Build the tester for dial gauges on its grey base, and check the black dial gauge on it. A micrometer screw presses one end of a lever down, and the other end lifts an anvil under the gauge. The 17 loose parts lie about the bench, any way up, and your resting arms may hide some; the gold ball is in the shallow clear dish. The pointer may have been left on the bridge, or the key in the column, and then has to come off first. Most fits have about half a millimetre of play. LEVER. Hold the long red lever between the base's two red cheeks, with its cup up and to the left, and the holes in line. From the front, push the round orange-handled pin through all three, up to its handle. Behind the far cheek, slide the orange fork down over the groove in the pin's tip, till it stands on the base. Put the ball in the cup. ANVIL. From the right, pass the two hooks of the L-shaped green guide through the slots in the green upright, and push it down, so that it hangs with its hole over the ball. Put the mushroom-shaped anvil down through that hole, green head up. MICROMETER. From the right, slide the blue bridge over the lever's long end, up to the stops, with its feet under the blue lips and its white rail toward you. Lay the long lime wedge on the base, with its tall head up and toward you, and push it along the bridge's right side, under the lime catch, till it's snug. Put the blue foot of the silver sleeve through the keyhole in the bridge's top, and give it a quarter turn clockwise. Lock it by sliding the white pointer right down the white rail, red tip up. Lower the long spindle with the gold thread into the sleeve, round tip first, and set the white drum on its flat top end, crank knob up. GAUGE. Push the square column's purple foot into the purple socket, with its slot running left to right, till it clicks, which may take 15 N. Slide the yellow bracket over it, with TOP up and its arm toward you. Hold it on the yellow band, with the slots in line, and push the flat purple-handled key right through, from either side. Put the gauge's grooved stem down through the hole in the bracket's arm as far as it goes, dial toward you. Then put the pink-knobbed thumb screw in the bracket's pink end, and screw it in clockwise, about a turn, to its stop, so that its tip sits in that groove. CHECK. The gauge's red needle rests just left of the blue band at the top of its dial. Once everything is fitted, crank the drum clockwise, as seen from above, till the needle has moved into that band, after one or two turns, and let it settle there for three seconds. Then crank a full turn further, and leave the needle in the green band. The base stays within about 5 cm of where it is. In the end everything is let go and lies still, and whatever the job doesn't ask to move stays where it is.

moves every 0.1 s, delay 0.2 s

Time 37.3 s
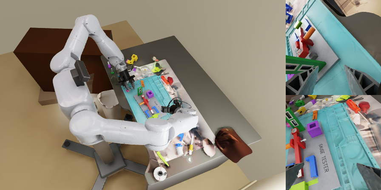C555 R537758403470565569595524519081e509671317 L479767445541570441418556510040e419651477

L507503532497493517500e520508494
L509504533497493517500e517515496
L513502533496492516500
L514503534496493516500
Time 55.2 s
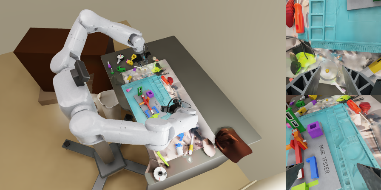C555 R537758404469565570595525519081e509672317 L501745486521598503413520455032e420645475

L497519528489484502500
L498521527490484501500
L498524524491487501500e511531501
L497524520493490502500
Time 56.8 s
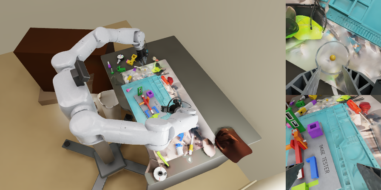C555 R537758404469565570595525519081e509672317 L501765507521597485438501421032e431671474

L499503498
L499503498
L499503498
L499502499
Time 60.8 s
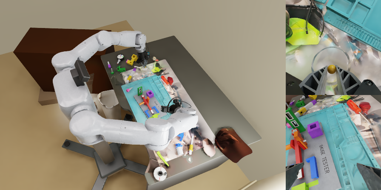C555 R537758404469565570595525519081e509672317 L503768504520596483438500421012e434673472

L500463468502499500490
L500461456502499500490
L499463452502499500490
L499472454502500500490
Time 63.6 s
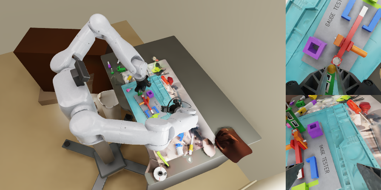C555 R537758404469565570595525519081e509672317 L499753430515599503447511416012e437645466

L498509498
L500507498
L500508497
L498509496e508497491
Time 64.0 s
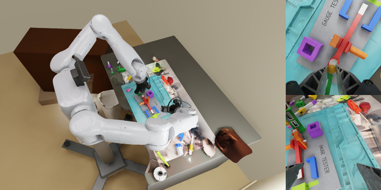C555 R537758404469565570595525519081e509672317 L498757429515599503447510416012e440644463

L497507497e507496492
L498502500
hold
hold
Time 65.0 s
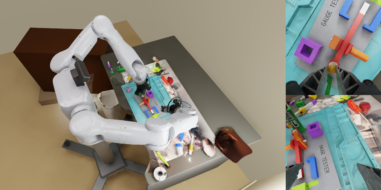C555 R537758404469565570595525519081e509672317 L498760429515599503447511416012e442643460

L497509500e505500496
L497509500e505500495
L497507501
L499503501
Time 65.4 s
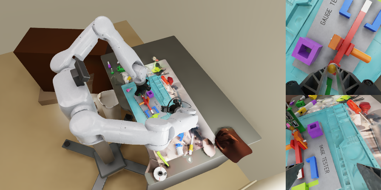C555 R537758404469565570595525519081e509672317 L498762429515599503447510416012e443644460

L499502499
L499502499
L499502499
L499502499
L499502499
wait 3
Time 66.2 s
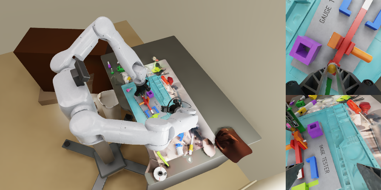C555 R537758404469565570595525519081e509672317 L498763429515599503447510416012e443644459

hold
L500500500500500500514
L500500500500500500513
L500500500500500500510
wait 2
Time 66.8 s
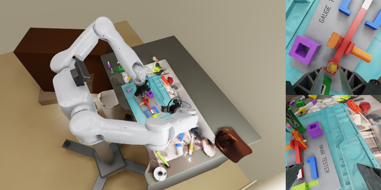C555 R537758404469565570595525519081e509672317 L497764429514599503447510416022e443644459

hold
L498489500
L496478500
L491465511499498498519
L486459521499496496519
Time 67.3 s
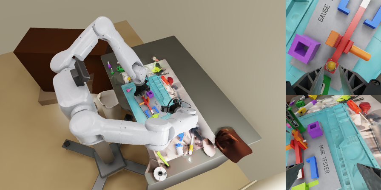C555 R537758404469565570595525519081e509672317 L496762429514599503446510416022e442643460

L482469530499493495511
L482481531498492494500
L481487532498491495500
L488490520498494496500
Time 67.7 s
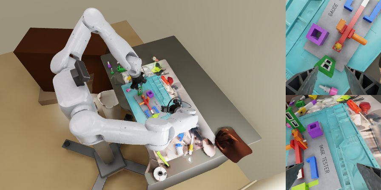C555 R537758404469565570595525519081e509672317 L490750437518598502452510413041e429636466

L488492520498494496500
L484494526498493495500
L480494532498491494500
L487495520498494496500
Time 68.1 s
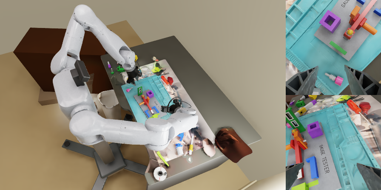C555 R537758404469565570595525519081e509672317 L484748447523597501461510409041e415636472

L487496519497493496500
L485497525498492494500
L480499530497491494500
L488498518497494496500
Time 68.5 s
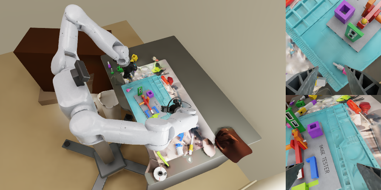C555 R537758404469565570595525519081e509672317 L478747457529596501470510405041e400639476

L488499519498493495500
L485500525498493494500
L481503528496491494500
L491500518497493495500
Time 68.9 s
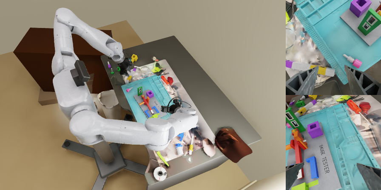C555 R537758404469565570595525519081e509672317 L471748467534594502480510403041e385645478

L491501519498493495500
L487503525498493494500
L481506532498492495500
L487502524500494497500
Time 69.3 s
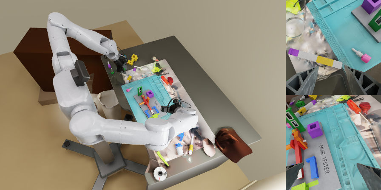C555 R537758404469565570595525519081e509672317 L466750475540592501490506401041e374650477

L486505523500494497500
L486508525499493495500
L480512531498491496500
L487506520499494497500
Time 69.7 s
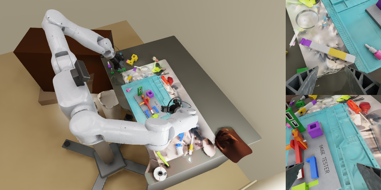C555 R537758404469565570595525519081e509672317 L460753485545589503499504400041e372645475

L488508520499495497500e502498500
L490511521498495496500
L484516522499495498500
L488514515499496498500
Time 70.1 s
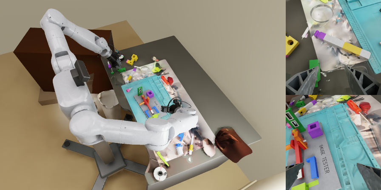C555 R537758404469565570595525519081e509672317 L455757494550586505508502400041e372644474

L492509508498497499500
L496509505
L498510504
L499511503499499499500
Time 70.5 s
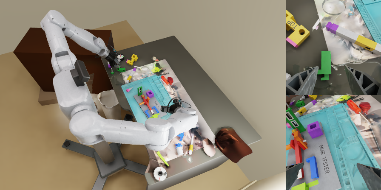C555 R537758404469565570595525519081e509672317 L451761501552585507513500401041e372646475

L500509502
L500508502
L501507502
L501507502e503505503
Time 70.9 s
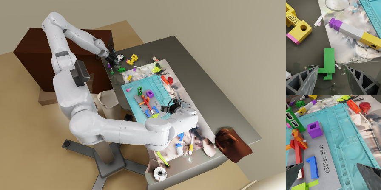C555 R537758404469565570595525519081e509672317 L450765502552585507514500401041e371649476

L500506501e503503502
L499504500
L500502499
L501501498
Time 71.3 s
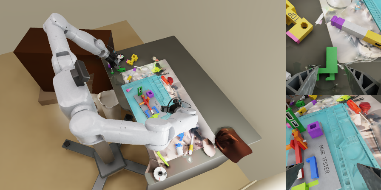C555 R537758404469565570595525519081e509672317 L450767504552585507514500401041e372651477

L501501498
L501500499
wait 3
L505508500500499499500
L509516501500500498500
L512522501
L513522502
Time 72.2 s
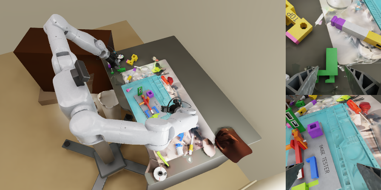C555 R537758404469565570595525519081e509672317 L451769504553584507514500401041e371655477

L511516500
L507510500
L503504501500499500467
L502501501500499500467
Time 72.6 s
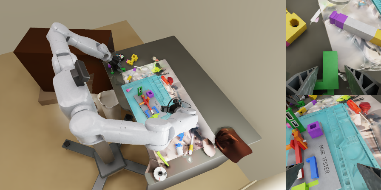C555 R537758404469565570595525519081e509672317 L455776504554584506513499401041e369667478

L501499501501500500479
L501499500500500499488
L501499501500500500488
L500499500500500500488
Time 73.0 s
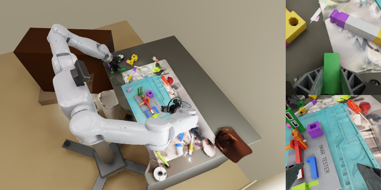C555 R537758404469565570595525519081e509672317 L456777504554584507514499401022e369669478

L501497500
L501495501
L501488501
L501482501
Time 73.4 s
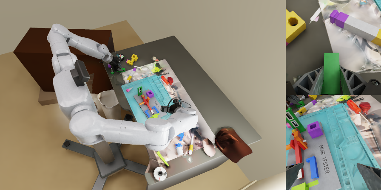C555 R537758404469565570595525519081e509672317 L456777504554584507514499401022e369668478

L500479501
L500479502
L502486502e508480500
L503493502e506489501
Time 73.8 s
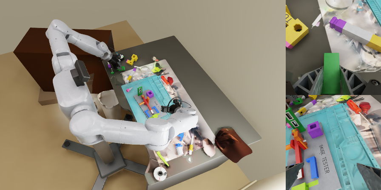C555 R537758404469565570595525519081e509672317 L455771504553584506515498401022e370661478

hold
L498501499
hold
hold
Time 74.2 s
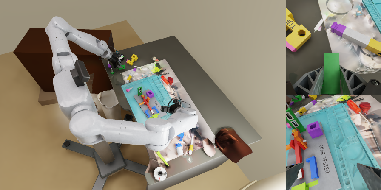C555 R537758404469565570595525519081e509672317 L456768504554584507514499401022e372657478

hold
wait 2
R492496504502499497475 L503495491498502501490
R483492508504497494475 L506490483497504502490
R476486511506494491474 L511484475494508502490
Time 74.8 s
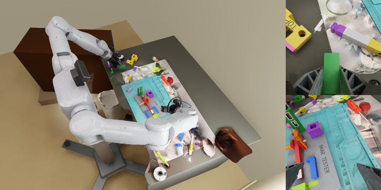C555 R537758404470565570595524519077e509671317 L456768504553584506514499401022e372656478

R476485511508492489487 L513480472491510503490
R483488507506494493493 L511484483494507502490
R484490506505495493500 L511485482495508501490e508493501
R481489509506493490500 L509485474492510503490e510494502
